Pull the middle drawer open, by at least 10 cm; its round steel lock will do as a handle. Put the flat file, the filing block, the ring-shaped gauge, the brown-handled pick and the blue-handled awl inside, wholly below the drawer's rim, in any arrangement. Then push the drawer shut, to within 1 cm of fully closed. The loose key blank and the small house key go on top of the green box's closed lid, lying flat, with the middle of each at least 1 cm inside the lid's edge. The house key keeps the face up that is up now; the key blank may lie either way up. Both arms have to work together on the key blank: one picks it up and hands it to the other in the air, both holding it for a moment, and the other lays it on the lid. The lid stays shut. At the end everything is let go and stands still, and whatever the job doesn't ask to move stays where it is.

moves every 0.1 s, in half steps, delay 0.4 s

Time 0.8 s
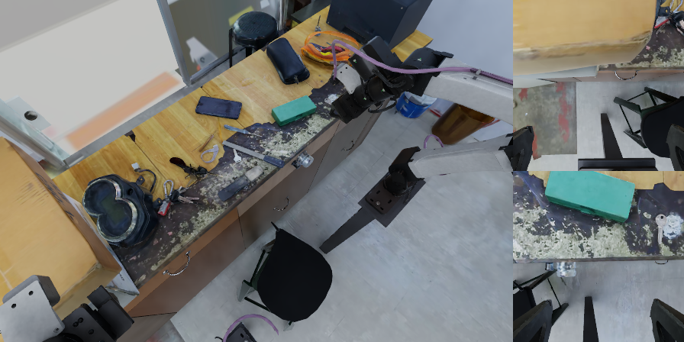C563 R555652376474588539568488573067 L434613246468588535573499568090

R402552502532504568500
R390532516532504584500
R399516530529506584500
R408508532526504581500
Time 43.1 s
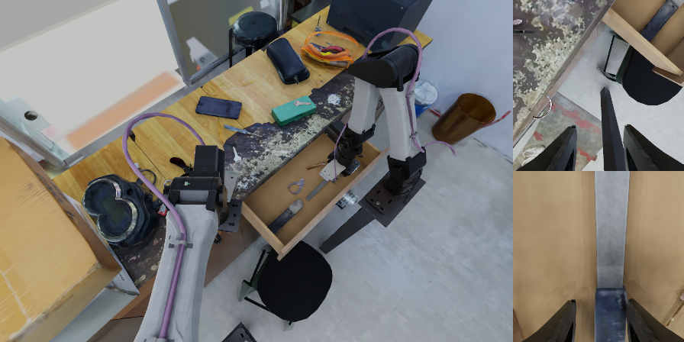C563 R579726362506600497427506568034 L479652299503598517599500485031

R491358475484516488500
R440382510497528497500
R382422533504540504500
R348448547508552512500
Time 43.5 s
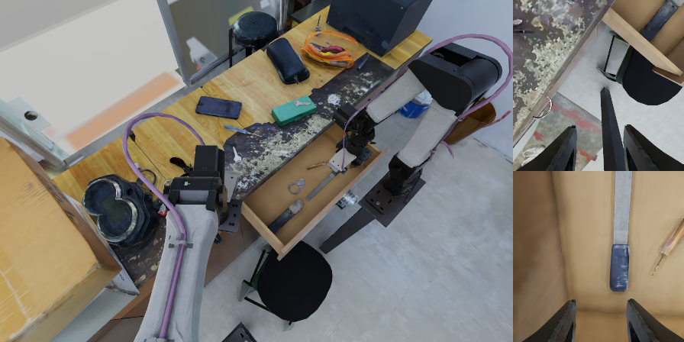C563 R581700360508600495427509568034 L479652299503598517599500485031

R339470542502560510500
R342476536498564509500
R344474530495568509500
R348474529492572506500
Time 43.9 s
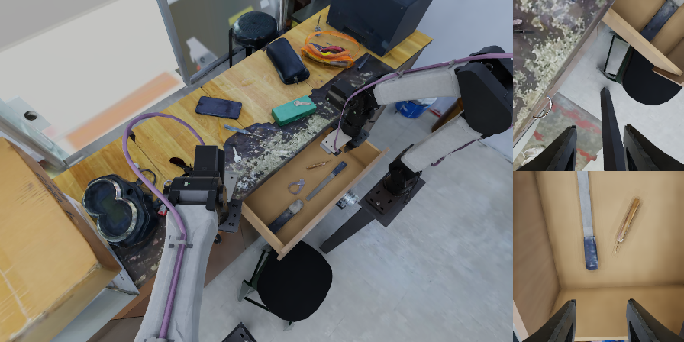C563 R563684366503600501433501575034 L479652299503598517599500485031

R351476526489576506500
R352480524487578505500
R354490523486580506500
R352498521485580505500
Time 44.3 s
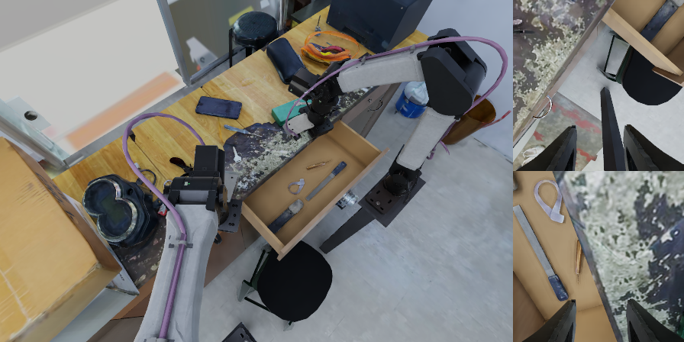C563 R535679374497600503455496589034 L479652299503598517599500485031

R355514521483580504500
R358526518482580502500
R368532519488560508500
R376532522492538512500
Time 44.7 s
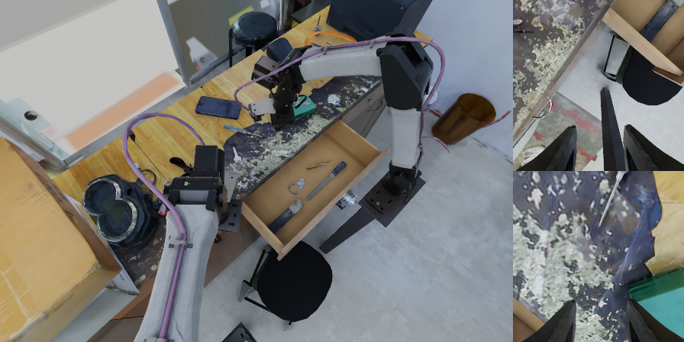C563 R507674382491600503489496599034 L479652299503598517599500485031

R427526511495522506500
R467520500494514500500
R502520489494510495500
R502518489496506496500
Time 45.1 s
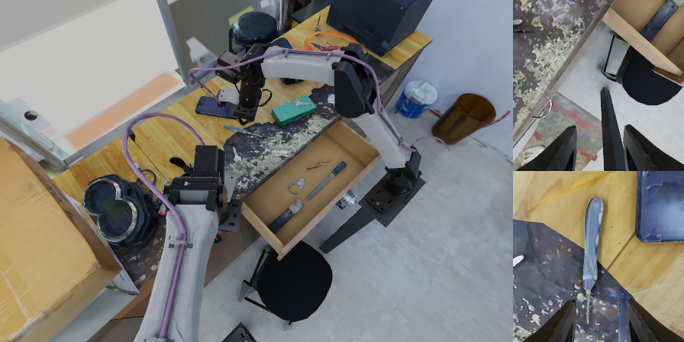C563 R481676389484599503517500599034 L479652299503598517599500485031

R495516493
R494516492
R494514495
R496514496
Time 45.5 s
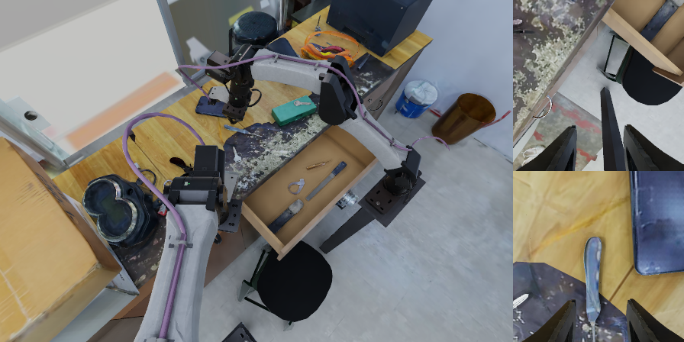C563 R478677390484599503522501598034 L479652299503598517599500485031

R496514499
R497512500
R497506503
R496500502
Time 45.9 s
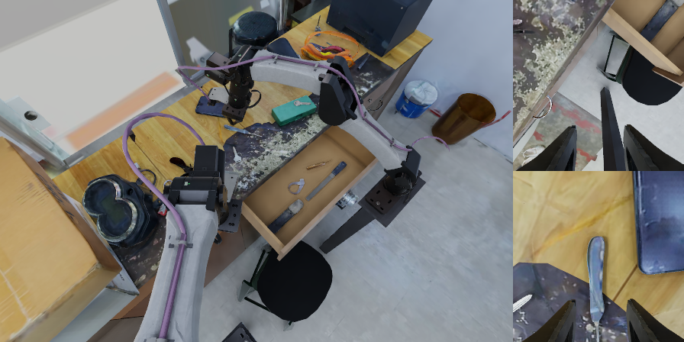C563 R477677389484599503523501597034 L479652299503598517599500485031

R497496503
R497498503
R499498501
hold
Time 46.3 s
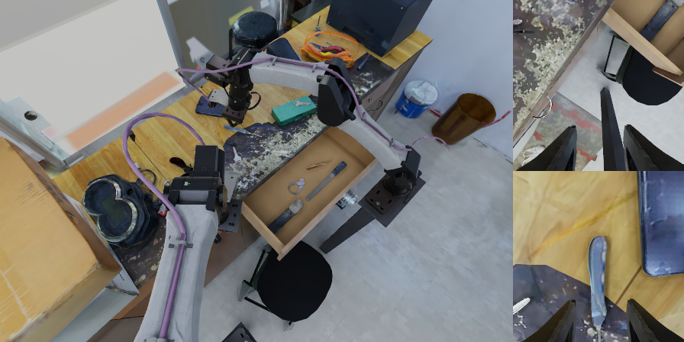C563 R477679389485599502523501597034 L479652299503598517599500485031

R487518505502500504500
R473538508503502508500
R482552505502502507500
R494560497500500500500
R505554494498500496500
R505540494498500496500
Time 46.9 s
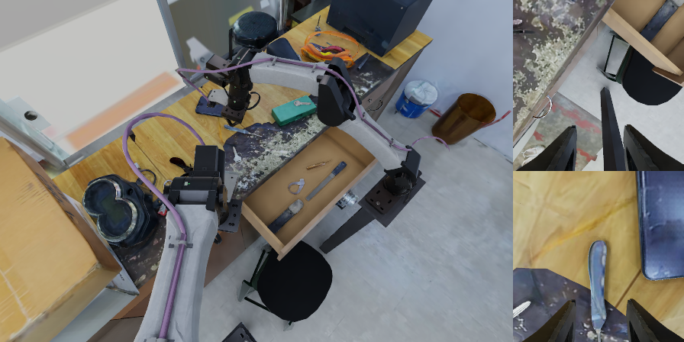C563 R475680390482598503523501597034 L479652299503598517599500485031

R514538491497500492500
R525544485494500486500
R529548483492500485494
R533556482492500482494
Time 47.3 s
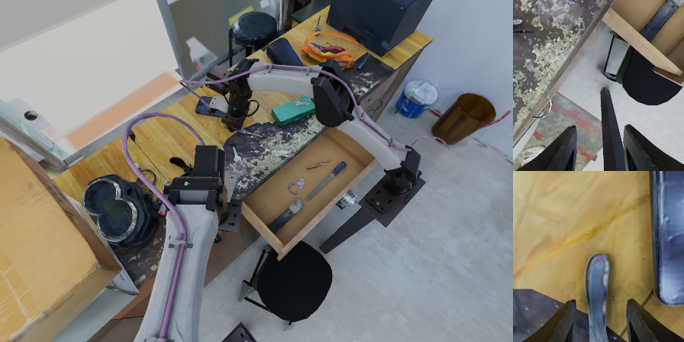C563 R475688389483599503523502597034 L479652299503598517599500485031

R535558483492500482488
R535562483491500481488
R532556483492500482488
R529550486494500483489
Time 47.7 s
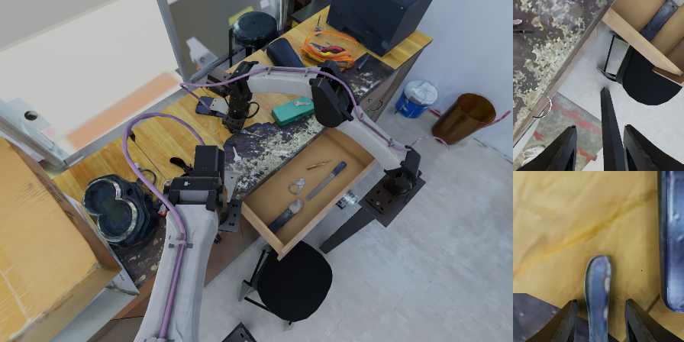C563 R476689389484599502523502597029 L479652299503598517599500485031

R526546486494500486491
R524542489495500487491
R519530491495500490495
R515516492498500493495
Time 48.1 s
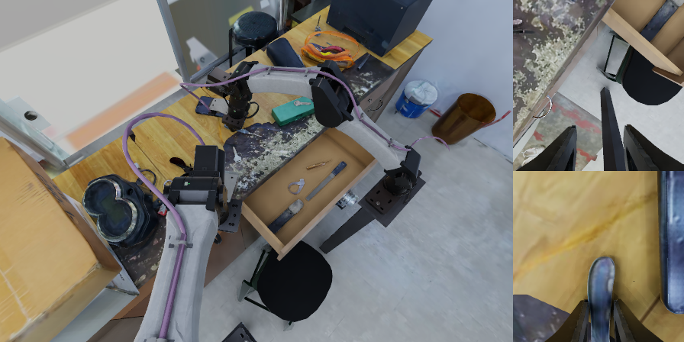C563 R475689389483599502523502597016 L479652299503598517599500485031

R518484489497498492495 L500500503503498500500
R525452488497496492504 L500500506
R538420486510470501500 L497508554513486504500
R548394487520444513500 L496516602523478505500
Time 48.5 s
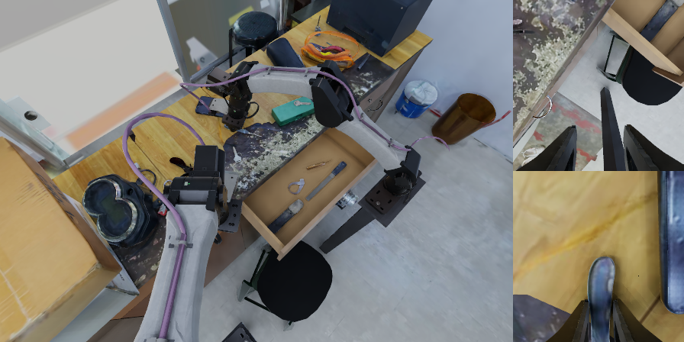C563 R475689389483599502523502597016 L479652299503598517599500485031

R585390478528426517500 L495532653530468506500
R594386481532416524500 L496544687534464507500
R609420476533416523500 L499546695534462507495
R621456478530418517500 L504546694534464507495
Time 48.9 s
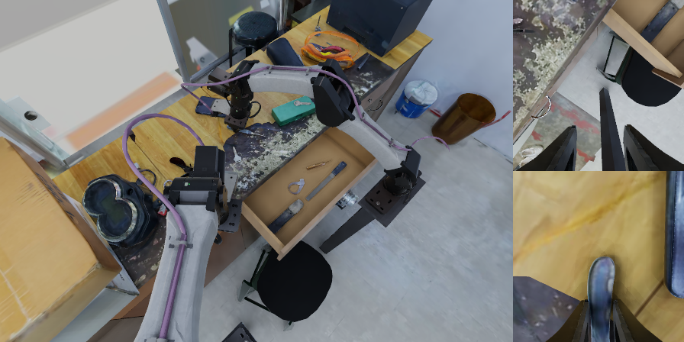C563 R483688385490599499515502599016 L479653302502598519599500490031

R632486475529420510500 L506544688534462507500
R636496470526422507500 L506546682533462506500
R637496466526424507500 L506552677531462504500
R637496463524426506500 L505556671530462503500
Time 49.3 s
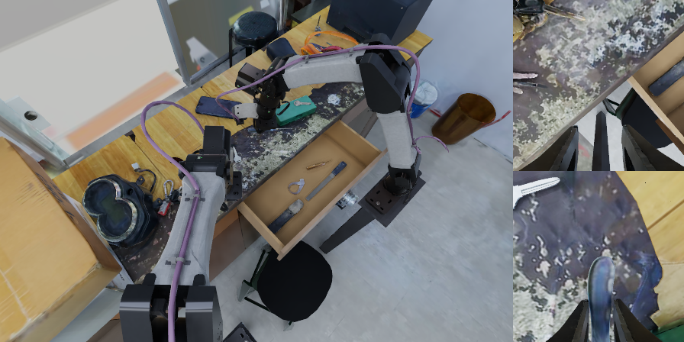C563 R506678376484599503476493597016 L477662327496595529600502508027

R640500460523430505500 L506552647524468503500
R644506456521434501500 L509548623520476502500
R626506461516456501500 L512530576513488504500
R608506466511478502500 L513518539507498504500
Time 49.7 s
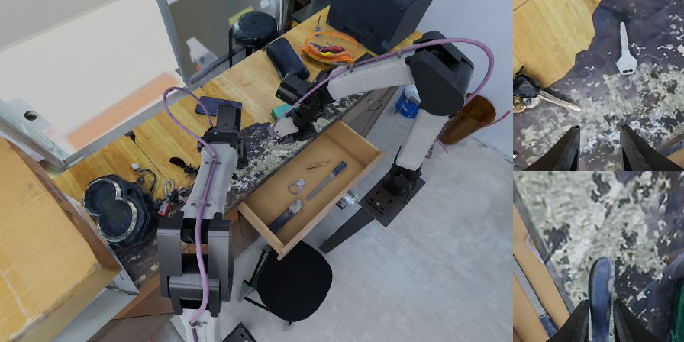C563 R534682367484599504444488582016 L478671353488591540597501526027

R561502481506488503500 L512512514
R532500489503492500500 L509508511
R510498493500494500500 L509508511
R508498494 L509508511
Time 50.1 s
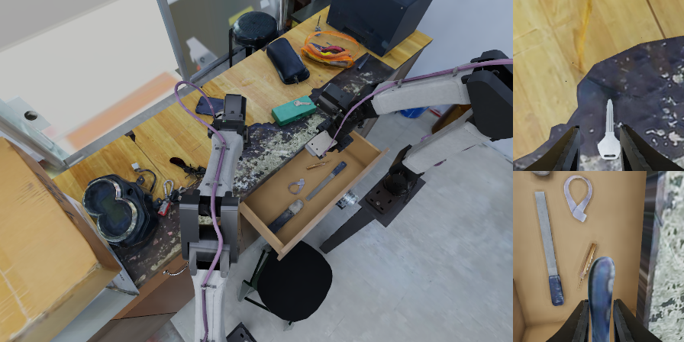C563 R557683361483598508428482567016 L478676367485588546594498534027

R508498494 L509510511
R508498494 L505512507
R508498494 L502512504
R507500495 L497504503
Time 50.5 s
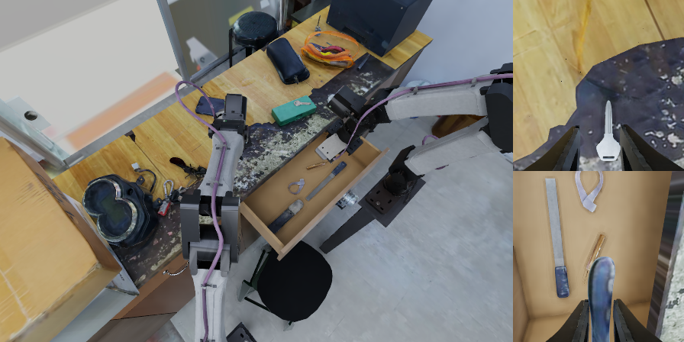C563 R560684360482598509427480566016 L478676368485587547594498534027

R507502495 L499498504
R504502498 L499494504
L499496504
L500496503
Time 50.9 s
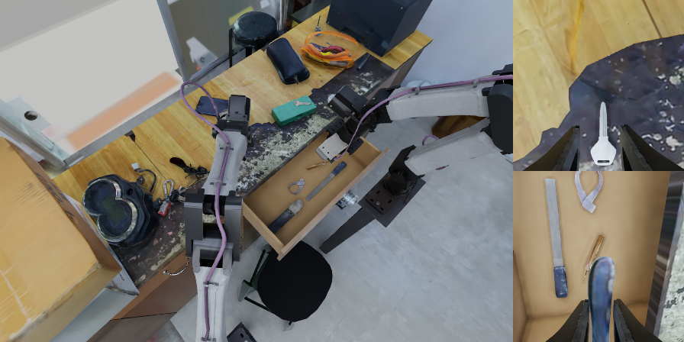C563 R560683360481598510426479565016 L479678368484587546594500533027

hold
hold
R457512496499504518500 L505516513503502500500
R416526493499508537500 L511536524507504498500
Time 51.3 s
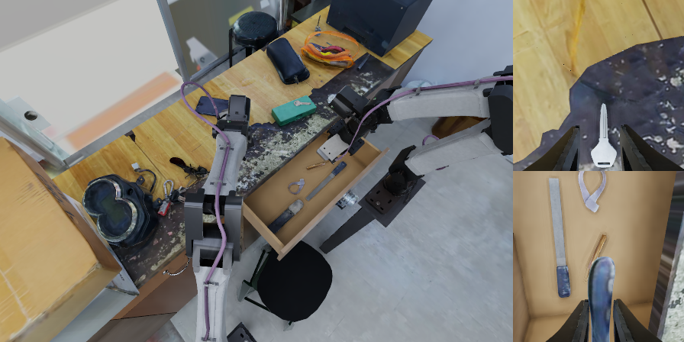C563 R561684359482598509426480565016 L479678369484587547594500533027

R401554490500506541500 L509550519506504500500
R398570493502502540500 L509560505500504500500
R417582510510500534500 L507560490494504500500
R432586527515500531500 L506560481490502499500
R445590531517500526500 L507562471484502499500
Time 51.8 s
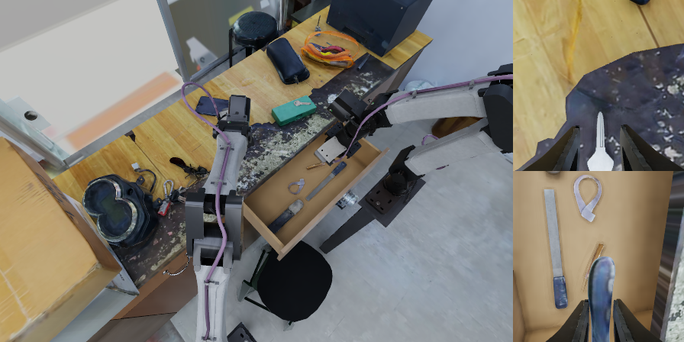C563 R556689357474596507428476566016 L480680372484585550594499533027

R449592529515500525500 L507564463479504499500
R461590521511502518500 L508566459479504499494
R472588512508502512500 L508566456476504500494
R485564505503502506500 L508560459479504499488
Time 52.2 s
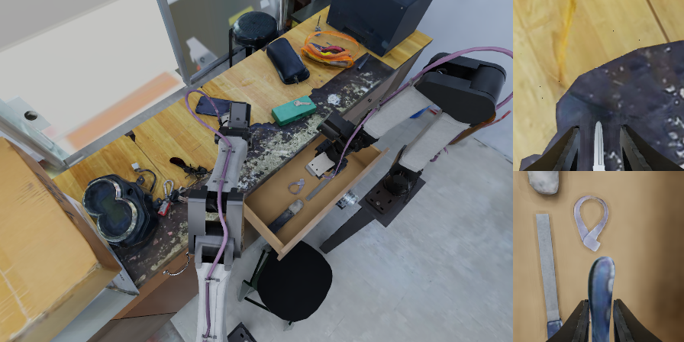C563 R552707354471596505429475565016 L480686371484586549594499533027

R493546499500502500500 L510560460479504497489
R490528502 L511554464481504496491
R496526499500502500500 L509550467484504496494
R501522496499500499514 L507546469484502496495
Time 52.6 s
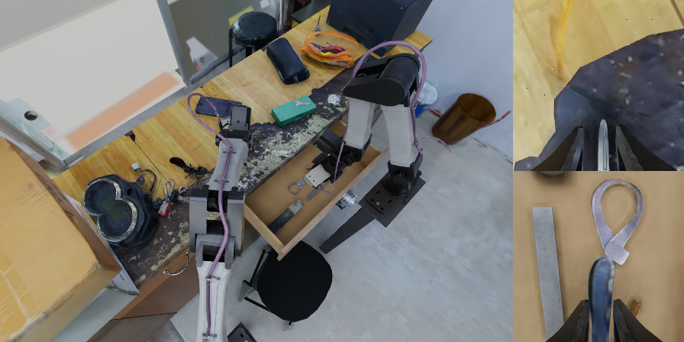C563 R554724353473596503428478566016 L479688370482587547594501533017

R503516494499502499510 L507542471486502498495
R504512493497500497506 L506528479489502498500
R511514488495500493500 L508514486494502497500
R534486472488500483500 L512488475490502493504
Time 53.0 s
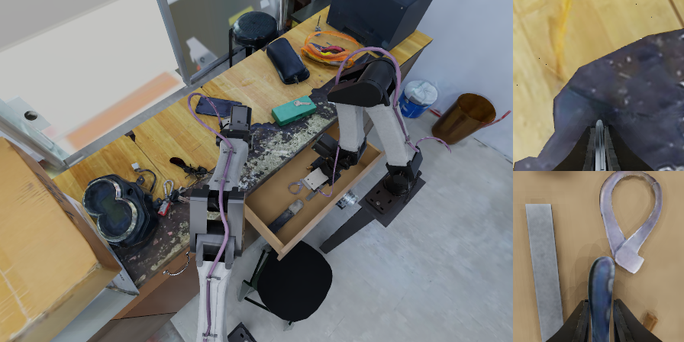C563 R554728353474596503428478566020 L479688371483586547594501533006

R560460455480502471500 L514462467487500491500
R572408449477502466500 L529432456487482455500
R580376443474502463500 L543402453490464420500
R569358449478502468500 L545382460493448396500
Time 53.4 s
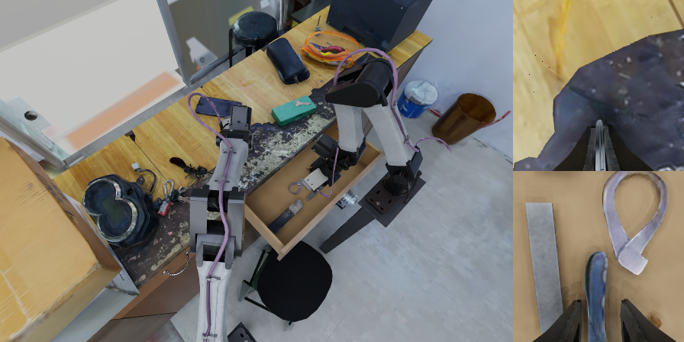C563 R554728353475597502428480566026 L479688371483586547594501533006

R558356455481504474500 L533370470494436386500
R491354478485514508504 L520380469486434386500
R425350499492522541500 L518396462478436385500
R360346507486528583513 L524404457470442385500
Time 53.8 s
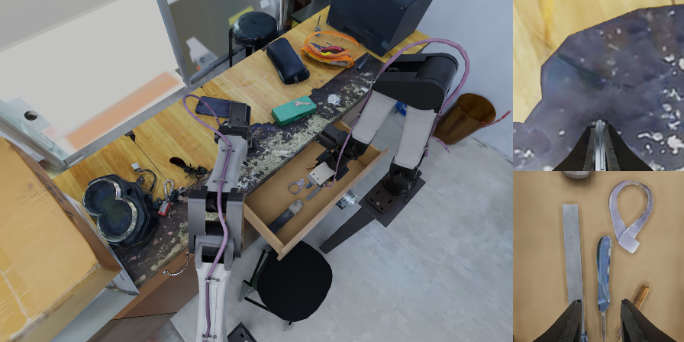C563 R557707351479598499427485567026 L485683366501591541588480543006

R315338509481530615511 L529402454467448385500
R305324502470520630516 L528398452461452385500
R304306494466508637511 L526396451459456386500
R325300483464490630507 L522396450454462387500
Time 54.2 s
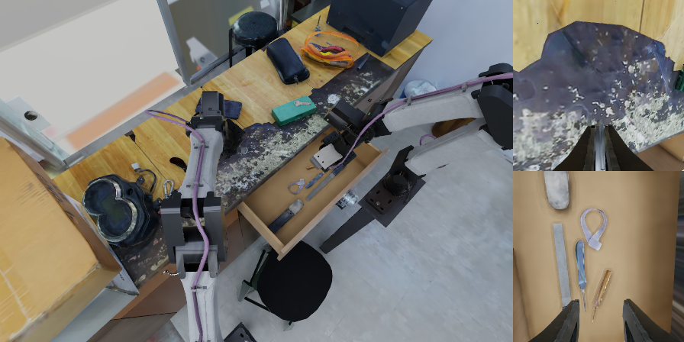C563 R548683352461592502436471572035 L483671363532585542549447570006

R345304474465478626500 L521396448452466387500
R363322469466466610500 L512406457461476407500
R373334464467456600500 L508418461470482423500
R379384478472462572500 L503438473486492457500
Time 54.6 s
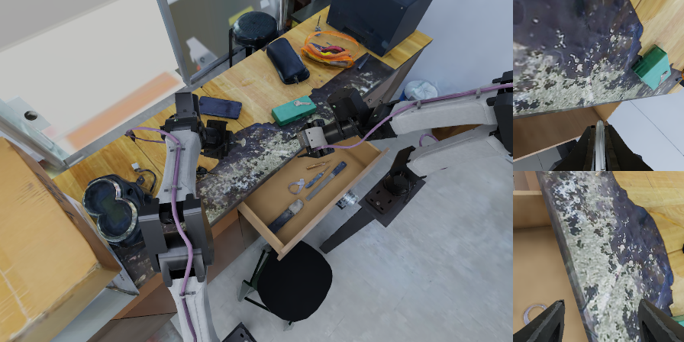C563 R522662352417556497466454582051 L484663358560569540501449586006

R387426493481472547500 L501456479498498482500
R430446496490484532500 L501460484502502491500
R466460493495490520500 L502460486504502493500
R487466491499494516500 L504460484502502491500
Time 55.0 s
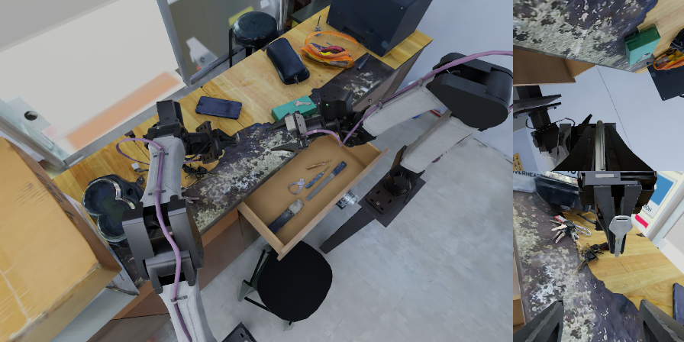C563 R503649351404520478472460587052 L484658354576552539474469591006

R490472493499496513500 L502460486502502491500
R488476495500498511500 L502460486502502491500
R489480498499500510500 L502460486502502491500
R489484498500500508500 L502462486502502491500
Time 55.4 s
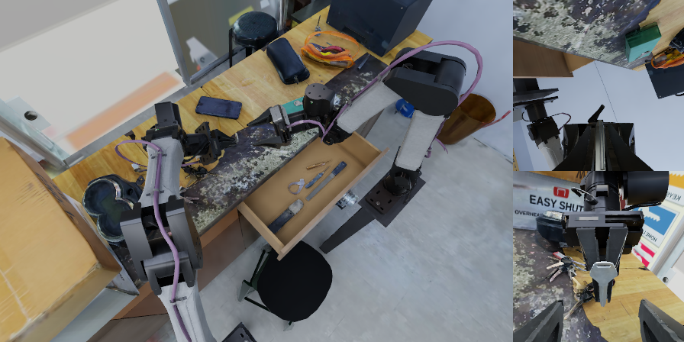C563 R496645351405510471469461587052 L484658354576552539474469591006

R493492499 L502472486501502493500
R496496502 L502490489
L502506491
L501514496
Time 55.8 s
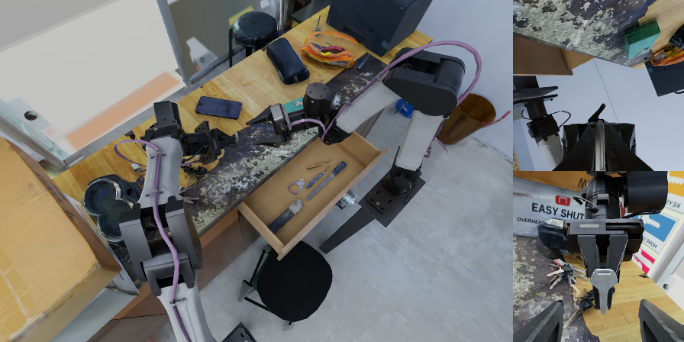C563 R495642350405506470470460587052 L484655354577550540473468591006

L501512499
L500510500
L499510501
L499510501
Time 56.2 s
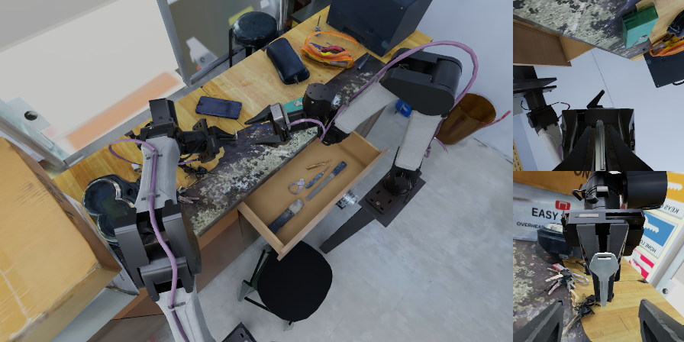C563 R495642350405505469470460586052 L484652352578548540473468591006

L500508503
L500508503
L499508501
L500508503
L499508501
L499508501
L499508501
L499508501
L499506501
L499504501
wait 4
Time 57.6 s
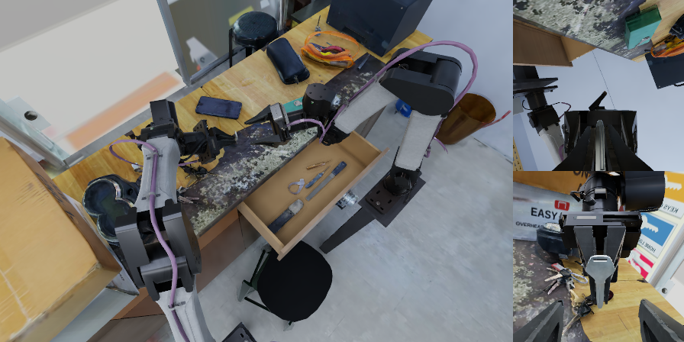C563 R495642350405505470470460587052 L484653352578548539473469591006

R476498497497504494500
R450496492494508492500
R440492485496506496500
R444496487499504499500
R470502494499502499494
R489500498499500499494
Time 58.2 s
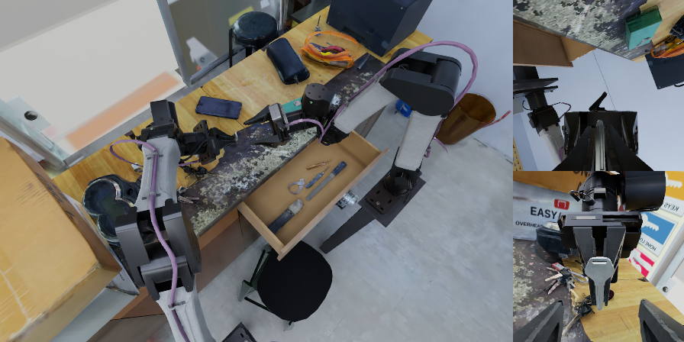C563 R492641349405506470470460587052 L484653352578548539473469591006

R499496501499500501489
R500494500499500501492
R500494500
R500494500
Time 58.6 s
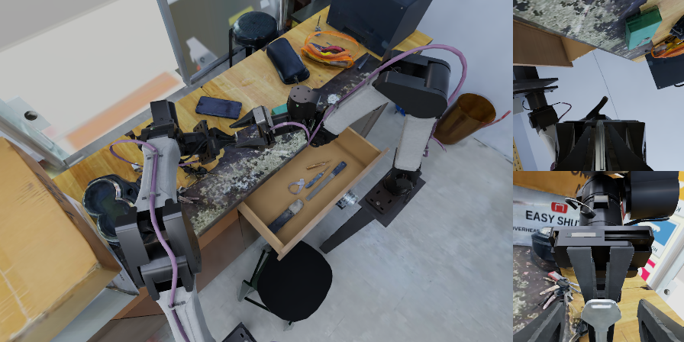C563 R485641346405506470470461587046 L484653352578548539473469591006

R500494500
R500494500
R500494500
R500494500
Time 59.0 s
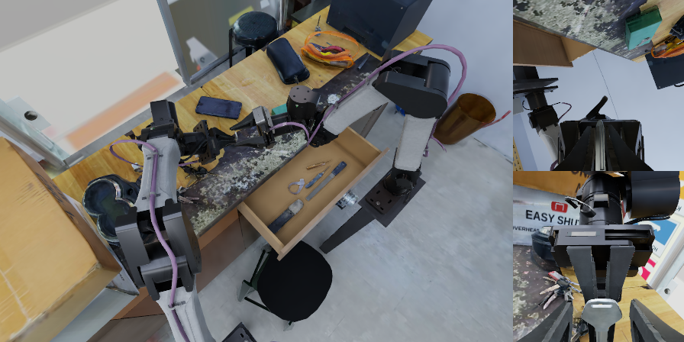C563 R485641346405506470470461587039 L484653352578548539473469591006

R500494500
R500494500
R500494500
R500494500
R500496500
R500496500
hold
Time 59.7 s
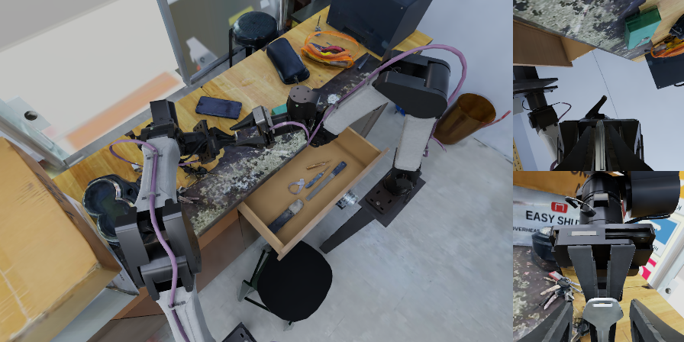C563 R485641346405506470470462587039 L484653352578548539473469591006

hold
hold
hold
R501498501504500501494
R503498503509500502494
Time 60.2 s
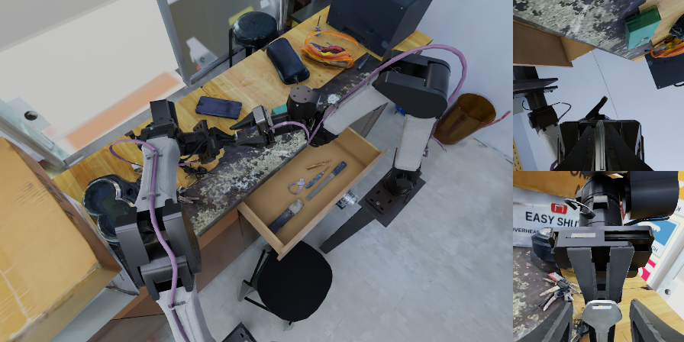C563 R485640346405505470470461587039 L484653353578548539473469591006

R501496501507500501488
R501496501504500501488
R501496501504500501488
R501496501503500500488
R501496501504500501488
R501498501503500500494
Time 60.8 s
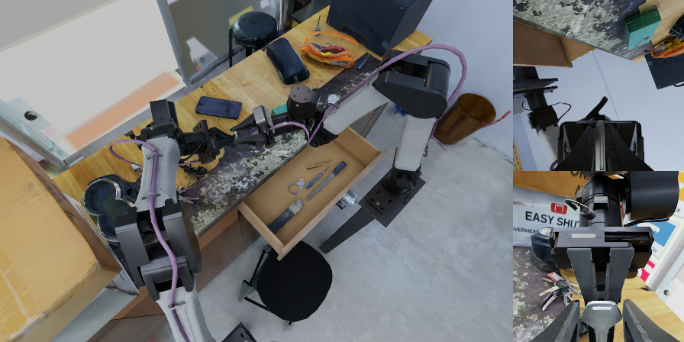C563 R485640346405505470471460587025 L484653352578548539473469591006

R501498501503500500494
R501498501503500500494
R501498501503500500504 L501500499500500500519
L501500499500500500519
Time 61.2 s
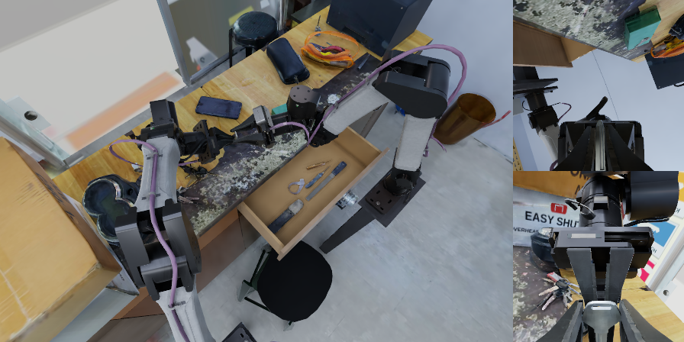C563 R485640346405505470471460587024 L484653353578548539473469591006

R503498500 L501502496497500500512
R503496497499498501500 L502506491
R534508507497498494500 L480496457493508510500
R567520519495500487500 L456486421491514519500
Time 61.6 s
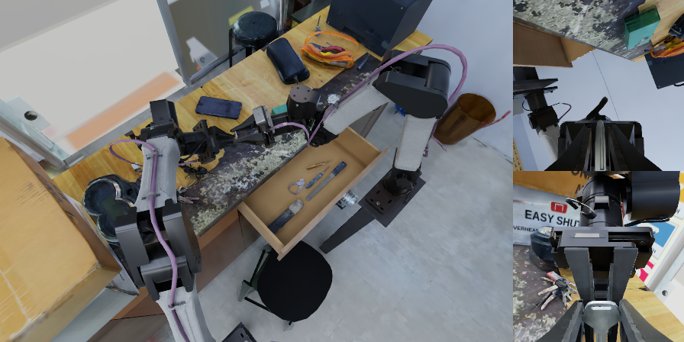C563 R485640346405506470470458586024 L484653353578548540474468591024

R601582555492524444500 L476492399495536561494
R619642586490546401500 L507502389504554596494
R630664590493550371500 L556494389510576607489
R646684583494550353500 L593476393513590604490
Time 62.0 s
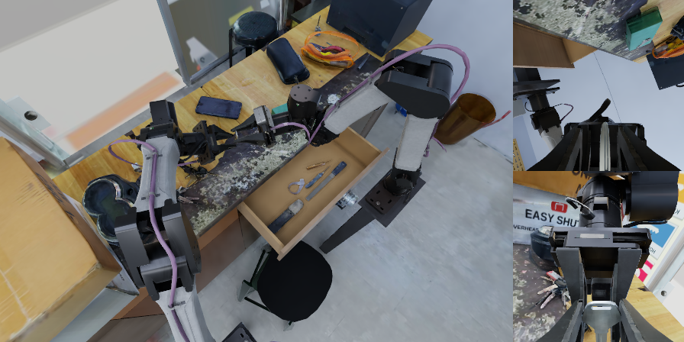C563 R488640347405507471471458586024 L482653349577551537477469592024

R645662582497536350500 L595476400511596594492
R650630582500528350500 L577482408509596590495
R648598582498512354500 L560484417511596586500
R645590576493500355500 L554478424512598582500
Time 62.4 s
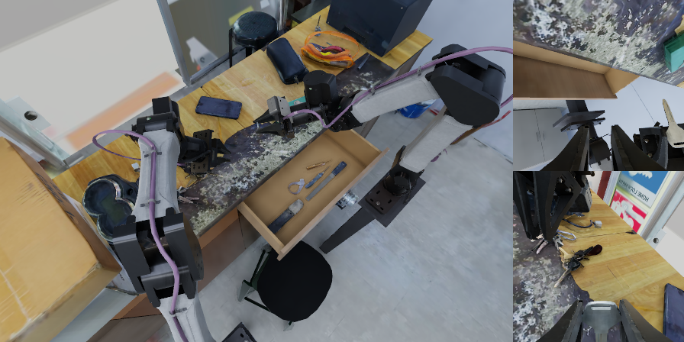C563 R501650361411545492476469592024 L486653337556581519519465592009

R643592566481488355500 L551472433514600579500
R640584555475482359500 L556468437514602576500
R607570550473482388500 L556470443514602576500
R577556544475484415500 L554470447516602574500
